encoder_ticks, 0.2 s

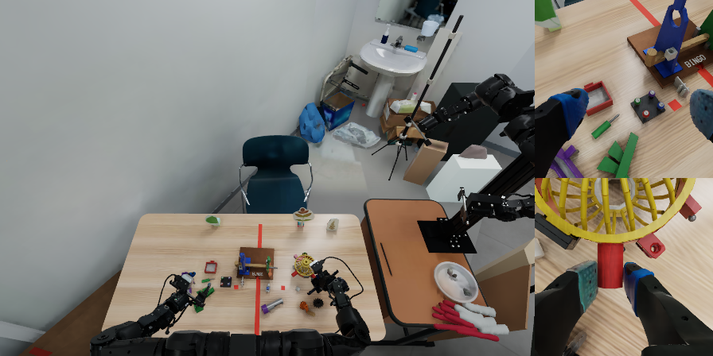R joints 17 50 -36 63 40 30 -23, 311 -273 58, 44 28 -85, 56 -83 1, 15. L joints -16 -87 70 106 -63 0 -25, 271 205 194, 76 -47 -44, -53 -85 0, 74. Camera -68 -62 1273, 62 0 -78, -1 -100 -1
2236,2618,1639,2762,2501,2392,1785,15,1864,1054,2847,3254,1329,2053,1767,74

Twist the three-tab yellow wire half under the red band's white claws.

2238,2608,1636,2746,2491,2398,1799,0,1864,1054,2847,3254,1329,2053,1767,75
